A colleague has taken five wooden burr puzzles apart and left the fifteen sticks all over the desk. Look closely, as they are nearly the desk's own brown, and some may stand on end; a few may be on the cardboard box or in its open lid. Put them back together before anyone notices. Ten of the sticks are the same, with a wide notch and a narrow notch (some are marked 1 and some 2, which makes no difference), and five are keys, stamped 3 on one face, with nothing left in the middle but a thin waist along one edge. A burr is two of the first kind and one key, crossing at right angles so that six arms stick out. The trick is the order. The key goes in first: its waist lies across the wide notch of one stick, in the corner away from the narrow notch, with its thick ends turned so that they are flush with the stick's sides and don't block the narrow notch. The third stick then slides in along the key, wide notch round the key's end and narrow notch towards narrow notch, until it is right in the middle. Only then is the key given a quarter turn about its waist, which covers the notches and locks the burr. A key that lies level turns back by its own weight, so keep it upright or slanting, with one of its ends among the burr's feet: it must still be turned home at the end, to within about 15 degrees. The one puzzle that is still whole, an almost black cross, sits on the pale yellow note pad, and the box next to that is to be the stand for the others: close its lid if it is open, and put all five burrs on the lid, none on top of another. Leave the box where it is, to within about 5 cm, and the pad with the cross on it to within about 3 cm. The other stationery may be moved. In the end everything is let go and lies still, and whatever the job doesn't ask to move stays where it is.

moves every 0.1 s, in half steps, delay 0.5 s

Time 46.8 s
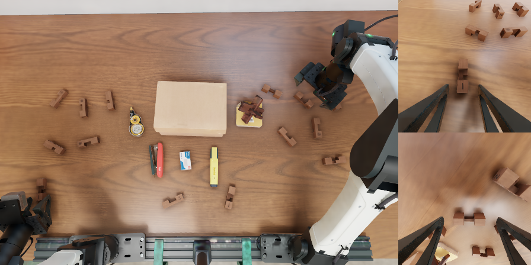C576 R586668328500600503569502428091 L386671251491567574599501511052

L502506504
L501504503
hold
hold
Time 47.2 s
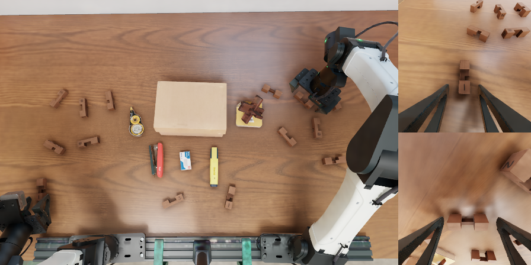C576 R584673325499600497570498429091 L386671251491567574599501512052

hold
hold
hold
hold
